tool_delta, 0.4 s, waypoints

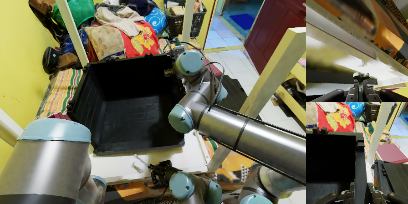R 119 499 601, 3 71 70, 99 -12 8, 25. L -7 771 231, -68 58 45, -61 -10 -79, 9. Camera 871, 0 77 64, 100 0 0

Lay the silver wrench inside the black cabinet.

R472525524506501507475 L500500501500500500491
